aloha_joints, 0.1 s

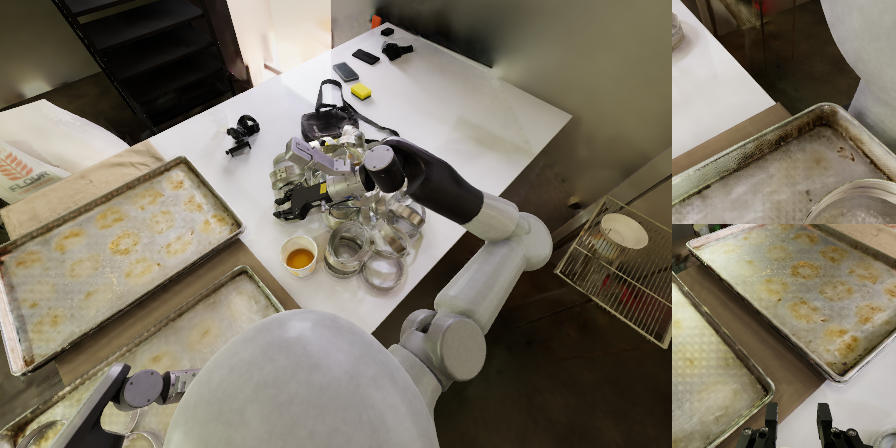R joints -59 90 85 -119 92 48 20, 423 -199 284, 60 65 -47, 74 -68 0, 29. L joints -97 60 108 -120 -45 7 -63, 212 65 52, -40 -60 -69, -83 56 0, 5. Camera 68 -42 807, 38 -36 -85, -68 -73 0
[-1.691, 1.048, 1.888, -2.089, -0.791, 0.127, -1.106, 0.07, -1.031, 1.565, 1.490, -2.074, 1.607, 0.844, 0.355, 0.42]

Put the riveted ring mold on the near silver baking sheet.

[-1.635, 1.016, 1.921, -2.071, -0.743, 0.095, -1.049, 0.00, -1.031, 1.565, 1.490, -2.074, 1.607, 0.844, 0.355, 0.43]
